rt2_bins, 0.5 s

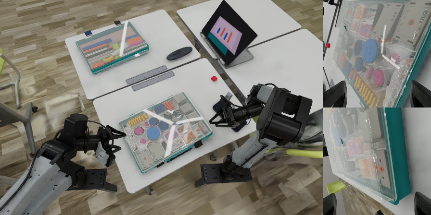R 203 -279 80, -8 82 -57, 12 -56 -82, 80. L 122 129 120, 16 -82 -55, -58 38 -72, 66. Camera -95 -18 830, 45 -3 -89, -5 -100 1

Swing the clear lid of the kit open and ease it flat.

0 138 125 127 141 133 107 49 120 125 127 113 109 116 85
